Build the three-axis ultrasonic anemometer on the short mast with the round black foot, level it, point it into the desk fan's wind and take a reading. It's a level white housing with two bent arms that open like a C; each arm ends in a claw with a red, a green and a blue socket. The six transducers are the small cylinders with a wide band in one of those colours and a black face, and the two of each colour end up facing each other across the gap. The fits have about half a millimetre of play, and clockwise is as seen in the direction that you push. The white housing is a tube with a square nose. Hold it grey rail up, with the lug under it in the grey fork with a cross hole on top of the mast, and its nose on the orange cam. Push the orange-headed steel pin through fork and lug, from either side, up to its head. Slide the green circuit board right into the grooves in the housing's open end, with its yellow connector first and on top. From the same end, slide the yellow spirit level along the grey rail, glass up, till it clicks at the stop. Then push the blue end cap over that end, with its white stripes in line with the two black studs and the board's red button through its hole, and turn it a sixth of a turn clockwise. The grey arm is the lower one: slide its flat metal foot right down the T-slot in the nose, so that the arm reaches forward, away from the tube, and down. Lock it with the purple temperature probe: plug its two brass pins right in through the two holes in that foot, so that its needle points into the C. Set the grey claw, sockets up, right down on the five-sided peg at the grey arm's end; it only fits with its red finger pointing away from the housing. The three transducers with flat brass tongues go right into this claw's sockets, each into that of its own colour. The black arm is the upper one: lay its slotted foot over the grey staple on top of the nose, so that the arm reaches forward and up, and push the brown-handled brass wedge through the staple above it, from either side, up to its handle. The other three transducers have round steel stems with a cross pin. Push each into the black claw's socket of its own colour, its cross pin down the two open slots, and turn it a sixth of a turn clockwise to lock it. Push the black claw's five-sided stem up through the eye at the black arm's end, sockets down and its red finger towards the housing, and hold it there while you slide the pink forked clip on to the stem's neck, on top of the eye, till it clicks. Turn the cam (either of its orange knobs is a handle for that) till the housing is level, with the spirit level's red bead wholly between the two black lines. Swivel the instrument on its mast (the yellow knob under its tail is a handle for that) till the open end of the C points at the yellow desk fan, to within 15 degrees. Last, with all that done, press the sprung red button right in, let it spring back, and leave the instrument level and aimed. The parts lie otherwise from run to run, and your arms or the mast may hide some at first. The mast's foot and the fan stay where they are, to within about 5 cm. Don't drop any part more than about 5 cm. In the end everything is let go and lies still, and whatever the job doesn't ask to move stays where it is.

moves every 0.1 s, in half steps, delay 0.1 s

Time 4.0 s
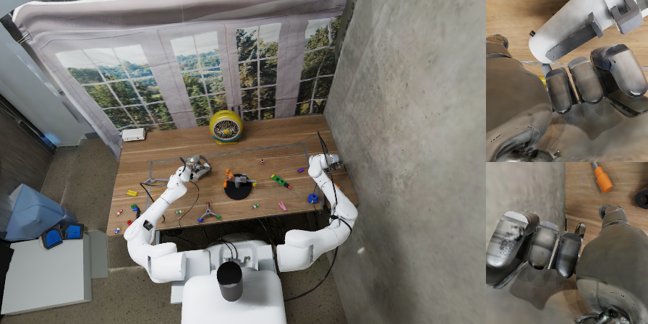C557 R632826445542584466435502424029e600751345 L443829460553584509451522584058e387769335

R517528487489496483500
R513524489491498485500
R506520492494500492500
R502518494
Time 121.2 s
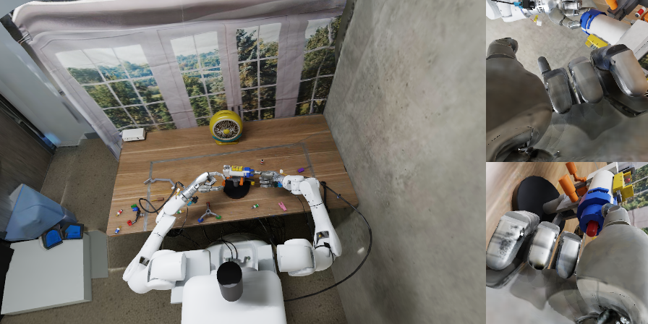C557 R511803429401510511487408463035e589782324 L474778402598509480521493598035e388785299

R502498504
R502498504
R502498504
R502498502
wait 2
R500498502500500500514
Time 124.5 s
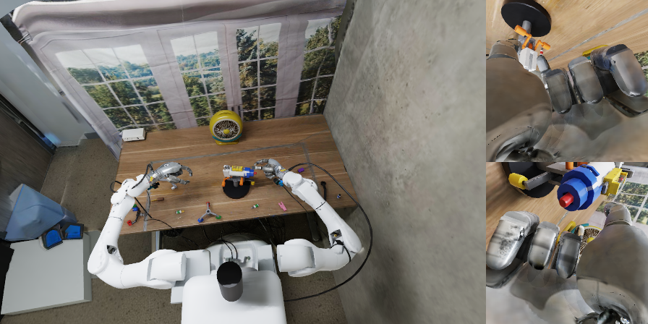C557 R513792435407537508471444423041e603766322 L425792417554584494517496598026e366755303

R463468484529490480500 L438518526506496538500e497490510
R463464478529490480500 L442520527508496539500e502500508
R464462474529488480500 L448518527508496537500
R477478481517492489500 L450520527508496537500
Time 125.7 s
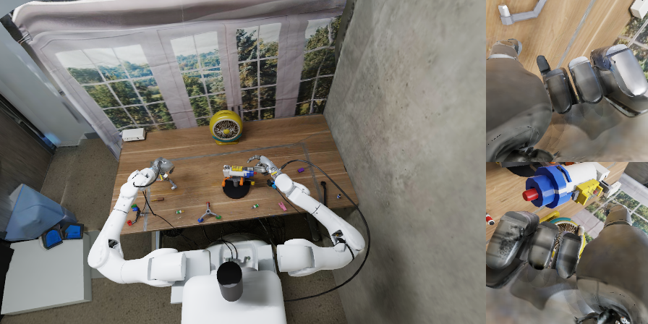C557 R504783430414550511471471409041e605763322 L391811433474596509513494599026e366754309

L468548526506498534500e517530519
L470552524504496534500e521536519
L470556524504496534500
L472558526506496536500
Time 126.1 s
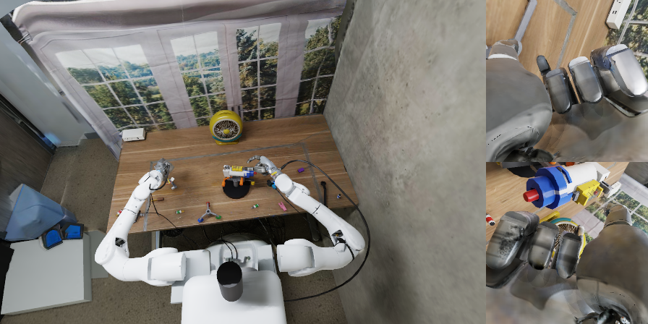C557 R504783430414550511471471409041e605763322 L383820439449585512512493599026e369759312

L474558524504498532500
L489544513501498518500
L489534511501498516500
L485526515503498518500
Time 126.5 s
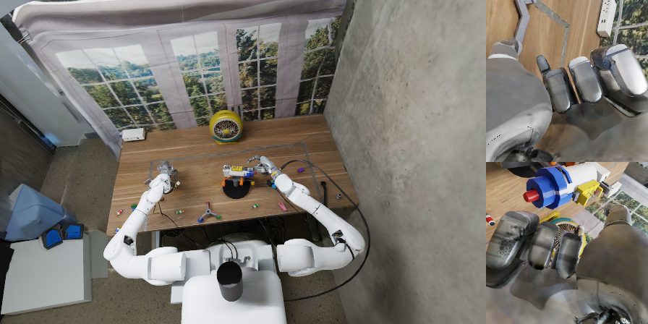C557 R504783430414550511471471409041e605763322 L378829443433573513512493599026e374765316

L489532511501498516500
L491528509501498512500
L492520507501498510500
L494512506502500506500
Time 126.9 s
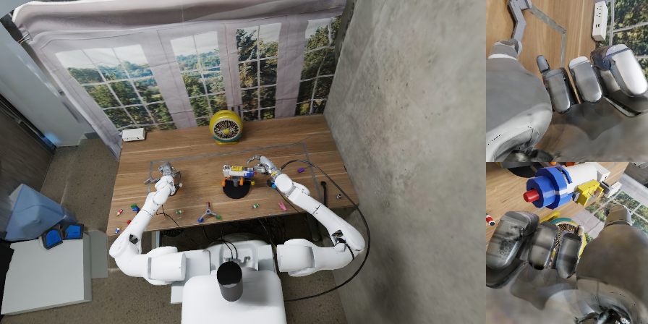C557 R504783430414550511471471409041e605763322 L375834445425565514511492599026e377768318

L494512504
L492512504
L490512501
L492512502
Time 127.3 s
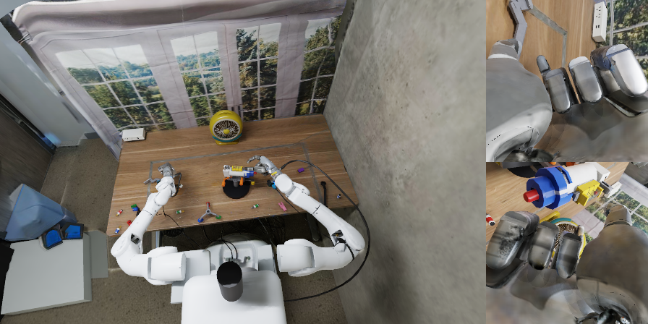C557 R504783430414550511471471409041e605763322 L374836445424563514512492599026e378769319

L492510502
L496506502
hold
hold
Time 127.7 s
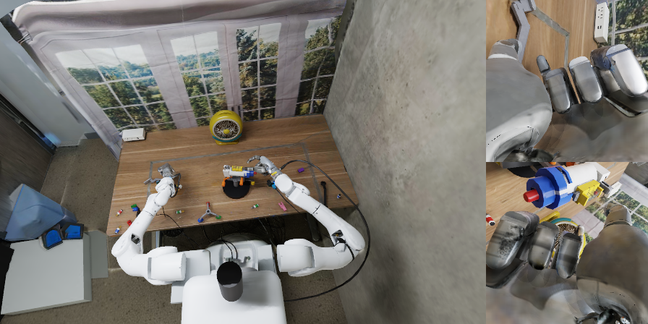C557 R504783430414550511471471409041e605763322 L373838445424563514512492599026e378770319

hold
L488518505502500498500
L478538507504502498500
L474544502
L478540499
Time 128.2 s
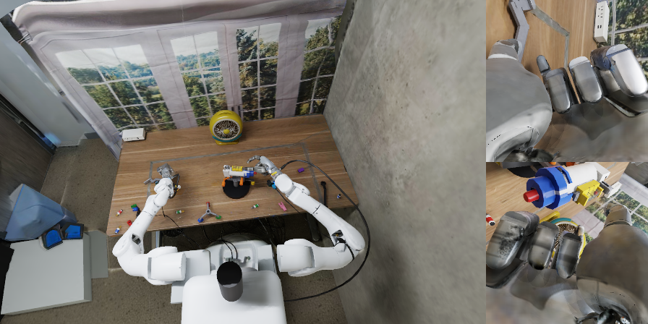C557 R504783430414550511471471409041e605763322 L370842447425564516513490599026e379770319

L486528499498500500495
L488516501500500500495
L494506502500500500477
L498502500500500500480
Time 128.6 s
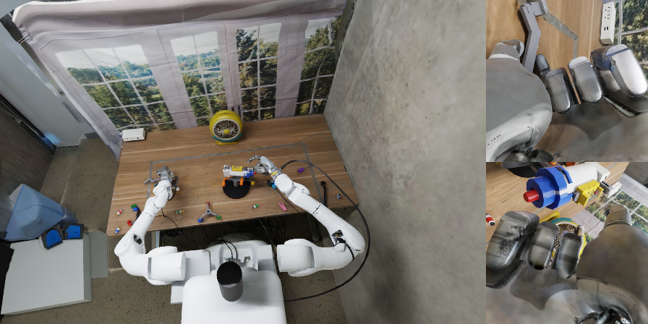C557 R504783430414550511471471409041e605763322 L368847447425564516513490599017e380771320

L500500502500500500491
L500500502500500500491
L500500500500500500491
L500490500
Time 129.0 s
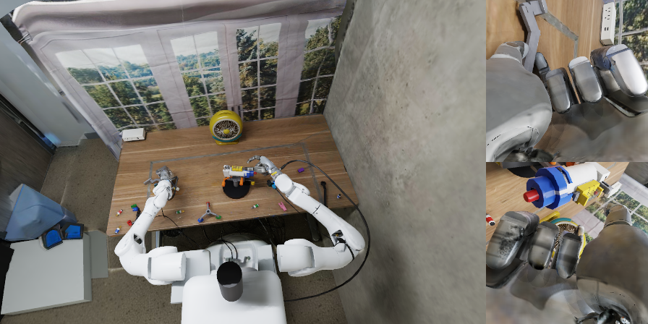C557 R504783430414550511471471409041e605763322 L367847447425564516513490599012e380771320

L500480500
L498458500
L496440500
L496456502
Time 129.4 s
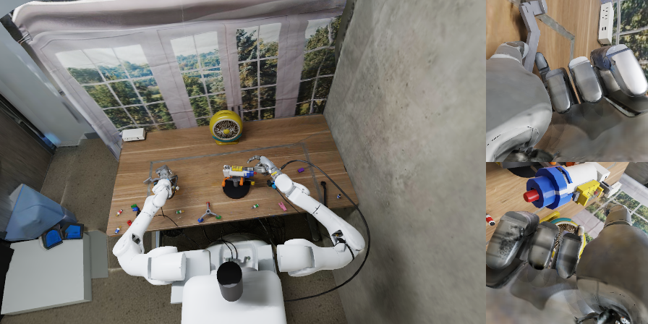C557 R504783430414550511471471409041e605763322 L368842447425564516513491599012e378770319

L498480504
hold
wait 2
L496492496501496484491
L492484496502492468491
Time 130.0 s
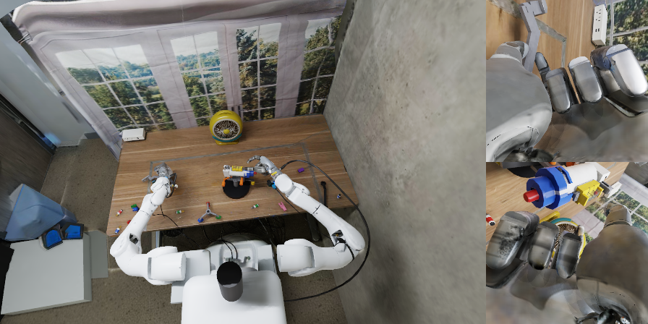C557 R504783430414550511471471409041e605763322 L368839447426566516512490599012e377768318

L482472497506490464491
L480470497506488464491
L480478493504488464491
L482478495504488462491
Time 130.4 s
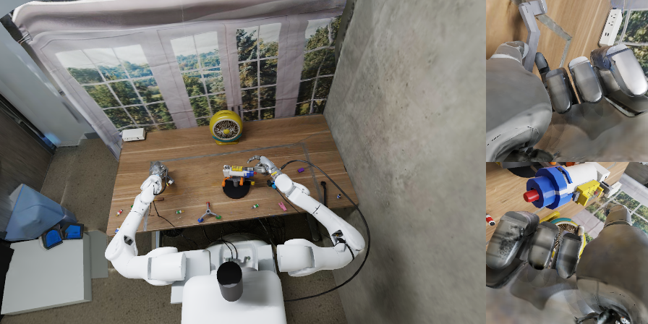C557 R504783430414550511471471409041e605763322 L368835446445582513503486599012e374765315

L482478495504486464491
L482478495504486464491
L486478495504486464491
L484478493504484464491
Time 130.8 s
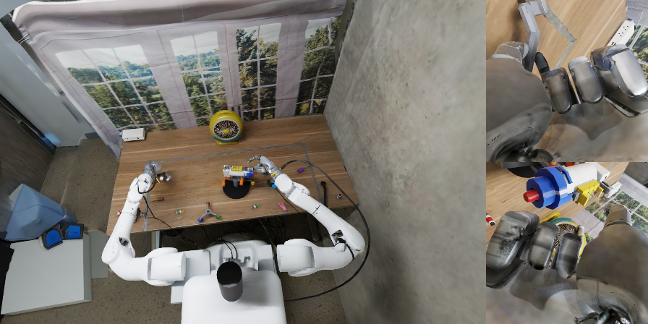C557 R504783430414550511471471409041e605763322 L367831445468594511490485598012e372764313

L486480493504484464491
L488482493504484464491
L492484494502482464491
L492484496502482466491
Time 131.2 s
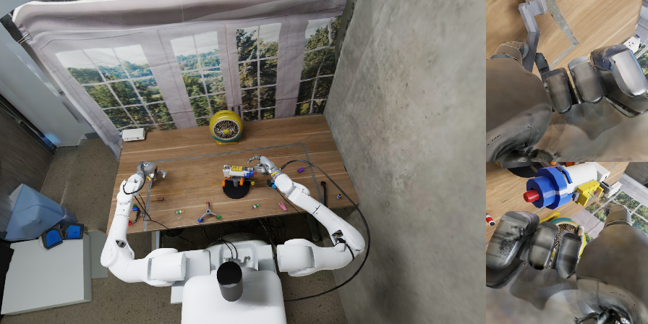C557 R504783430414550511471471409041e605763322 L366828444492599512476487596012e372764311

L494484494502480466491
L494484494500480464491
L496484494500480464491
L496484494500480466491
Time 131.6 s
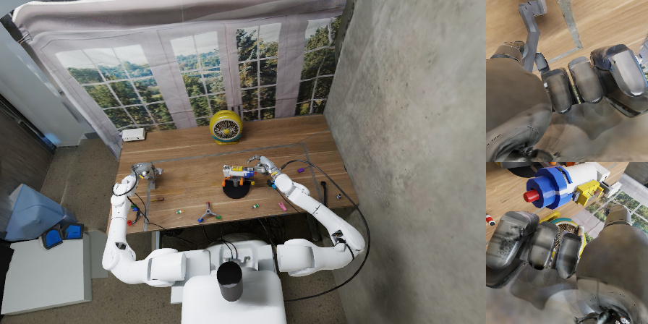C557 R504783430414550511471471409041e605763322 L367824443516598513461495592012e373767310

L498486494498480466491
L500486492498478466491
L500484494498478466491
L504484494498478466491
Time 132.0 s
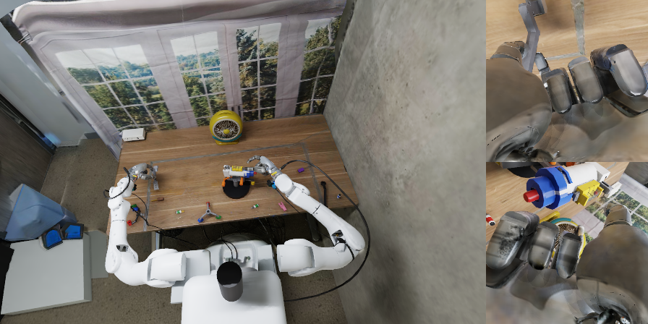C557 R504783430414550511471471409041e605763322 L367821441537592515449507585012e375770308

L506484494496478466491
L508484494496478466491e505510488
L508484494496480466491e505508490
L508486493494480468491
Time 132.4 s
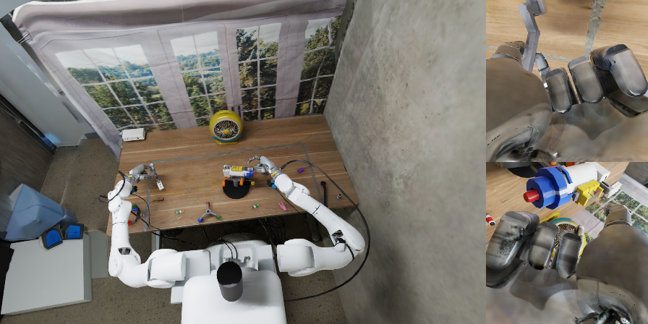C557 R504783430414550511471471409041e605763322 L369818440556580520440523577012e377773306

L510486495492478467491
L514484495492478467491
L516484495492480465491
L516484495492480465491
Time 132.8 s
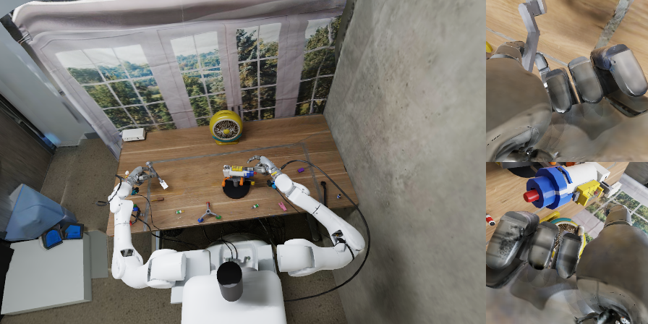C557 R504783430414550511471471409041e605763322 L372816439570567525437542565012e379775305

L516484497490480467491
L518482497490482467491
L516482499492486471491
L512484501491488477491
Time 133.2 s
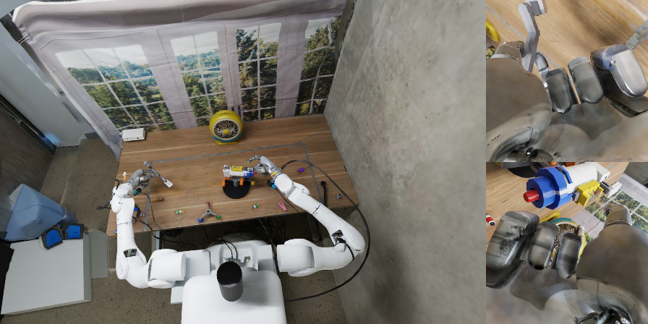C557 R504783430414550511471471409041e605763322 L375814438580551530441561553012e382778306

L512486501493488480491
L510486503497492486491
L504492502498496494491
L500494502
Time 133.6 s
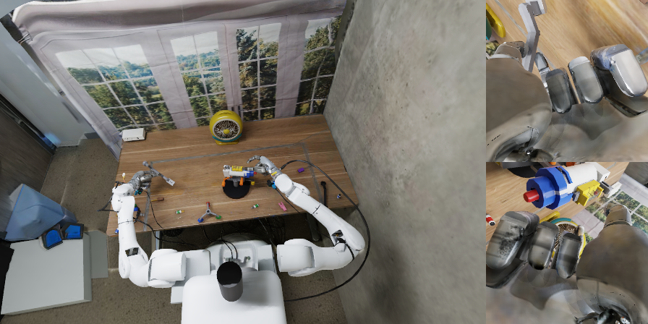C557 R504783430414550511471471409041e605763322 L377813437584543533445570546012e383779307

L500496500
hold
hold
hold
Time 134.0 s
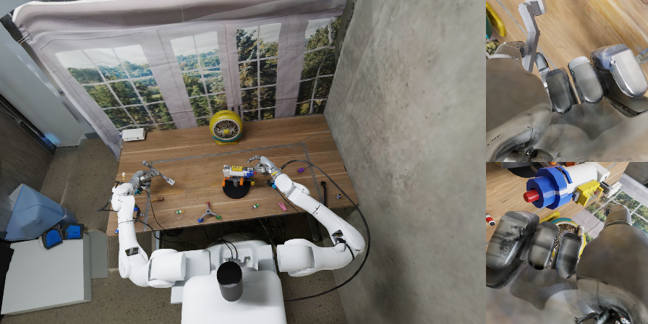C557 R504783430414550511471471409041e605763322 L377812438584543534445570546012e383779308

L510494499495494486491
L520490497488488471491
L526486498486484465491
L526482500486484467491
L528484500486486467491
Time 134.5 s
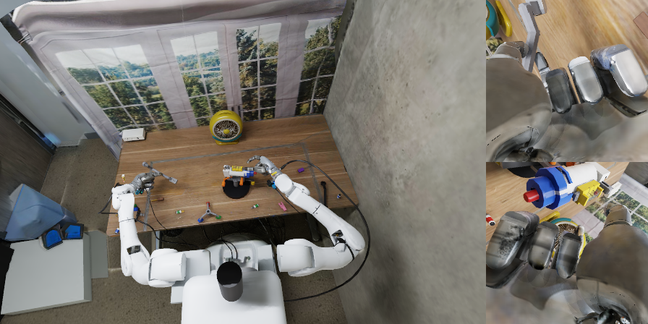C557 R504783430414550511471471409041e605763322 L381812436588530538456583535012e385780310

L528482502486488465491
L530484502484488465491
L530486500484488465491
L534486500484490465491
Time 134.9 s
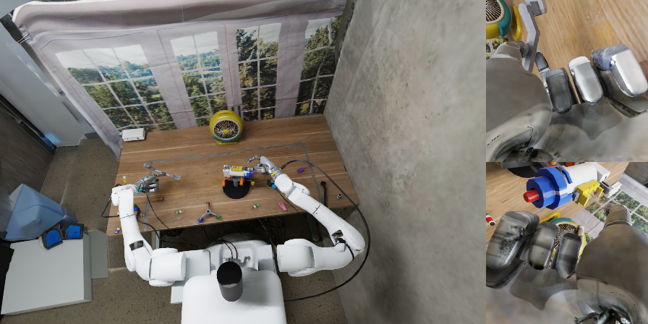C557 R504783430414550511471471409041e605763322 L387809436589513543475594522012e387780315

L534486500484492465491
L520498495478490469491e437442488
L522504493476490464491e448446495
L531506492474492460491e462456504
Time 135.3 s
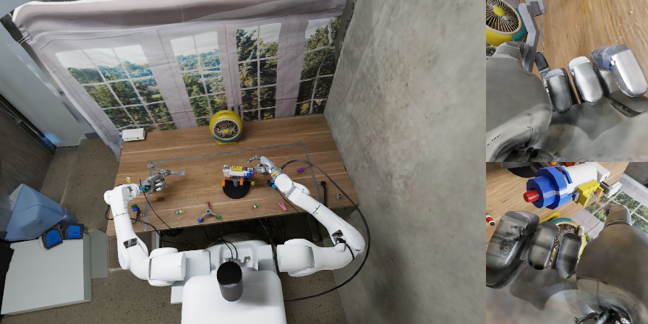C557 R504783430414550511471471409041e605763322 L396806436588496546498599513012e382775316

L530508494474492460491e475466511
L530512496478494465491
L534512496480496467491
L544504497482500465491e497488518
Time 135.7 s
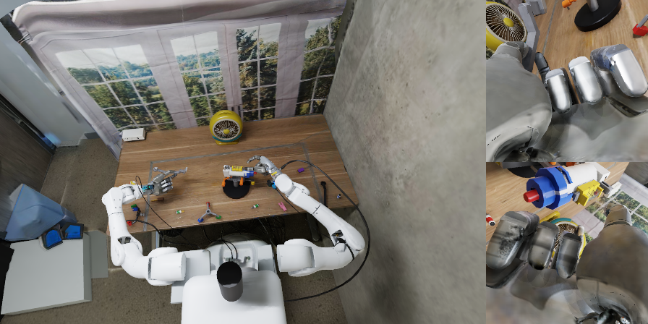C557 R504783430414550511471471409041e605763322 L403805435583478552526597499012e378769318

L544506499484500465491
L542512499484500467491
L550510497486502463491
L554508497486504463491
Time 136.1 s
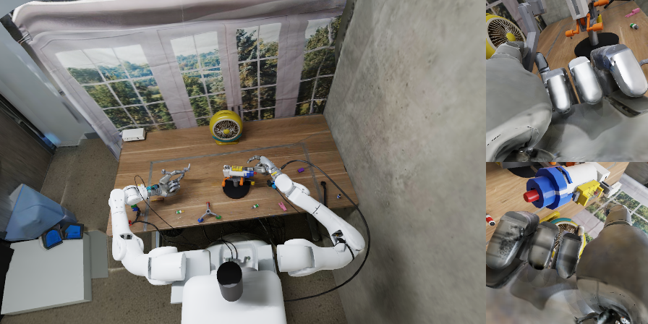C557 R504783430414550511471471409041e605763322 L413804435575462554550586490012e379769321

L556508497488504463491
L564510498492502473491
L574510499493502484491
L574510497495502488491e505512488
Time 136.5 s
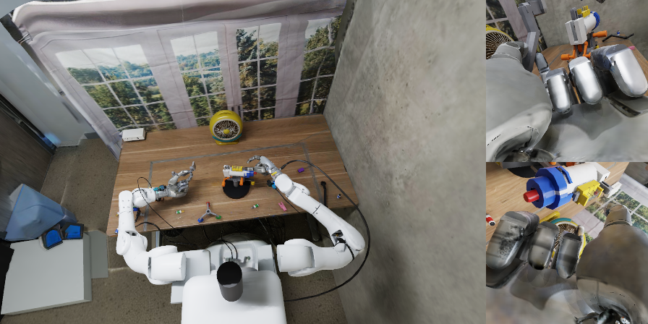C557 R504783430414550511471471409041e605763322 L424804435566450556568572484012e381770324

L572510496498502494491e495506482
L577518491
L581516491
L557508493
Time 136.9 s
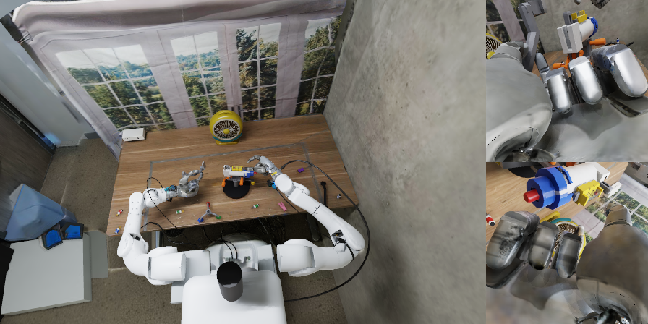C557 R504783430414550511471471409041e605763322 L438804435564448556571569483012e382773321

L556508495
L560506500e504508492
L566504496e504508494
L557508493
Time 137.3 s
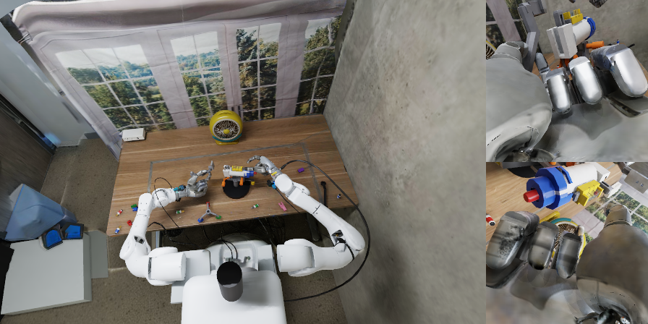C557 R504783430414550511471471409041e605763322 L450805435564448556571568483012e384776319

L532506496
L526506502
L524510507
L525510510
